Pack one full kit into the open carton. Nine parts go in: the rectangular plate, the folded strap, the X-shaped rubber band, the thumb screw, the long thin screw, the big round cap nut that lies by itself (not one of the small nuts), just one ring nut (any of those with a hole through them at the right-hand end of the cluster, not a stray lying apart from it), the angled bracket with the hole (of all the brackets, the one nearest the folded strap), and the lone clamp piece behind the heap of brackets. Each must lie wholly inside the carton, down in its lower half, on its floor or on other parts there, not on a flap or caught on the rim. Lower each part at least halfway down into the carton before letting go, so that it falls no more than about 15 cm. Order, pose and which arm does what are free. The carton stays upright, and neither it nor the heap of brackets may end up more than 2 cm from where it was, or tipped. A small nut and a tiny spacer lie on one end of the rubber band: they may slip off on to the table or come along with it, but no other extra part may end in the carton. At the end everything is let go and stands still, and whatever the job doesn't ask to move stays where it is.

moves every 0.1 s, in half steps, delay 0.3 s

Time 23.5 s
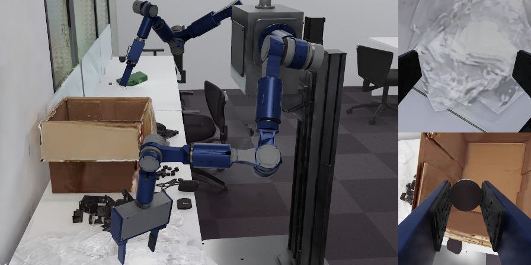C520 R426619702462589474487523596027e477592776 L459692521483597519578501563087e543618513 E500543

hold
R492508495498500498490e500506496
R473532487496502498490e504520486
R450566478494506497490e509538477
R436604477496508496490e514554465
R432642482499510494490e521566458
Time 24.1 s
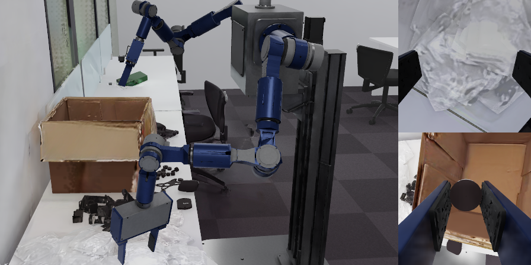C520 R424620701462589473487523596027e477593775 L459692521483597519578501563087e543618513 E500543

R441674491503508494490e529572453
R461700504511506493490e538574452
R489710513515502492490e542570450
R514702518517498492490e543562457
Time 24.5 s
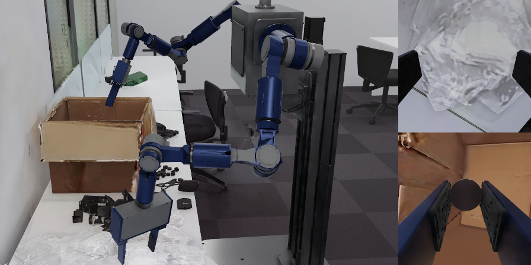C520 R410644698463589474493525596027e480603768 L459692521483597519578501563087e543618513 E500543

R532678520517496494490e540552464
R537638514515494496490e533538472
R527584509509494495490e520522482
R512532503e509508493
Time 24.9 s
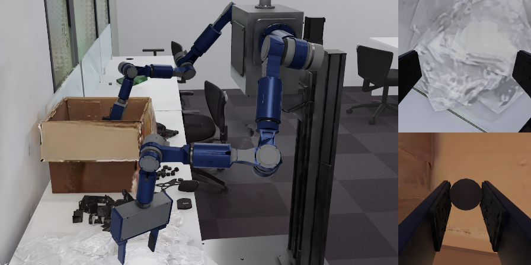C520 R408686701467593484495515599027e488617759 L459692521483597519578501563087e543618513 E500543

R502504498
hold
hold
hold
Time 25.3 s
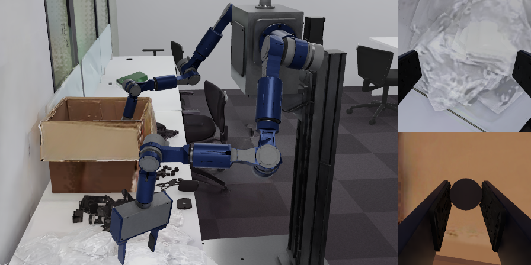C520 R413702703471595489492509599027e492621755 L459692521483597519578501563087e543618513 E500543

hold
R500500500500500500540
R500500502500500500540
R500500502500502500521
R500502500
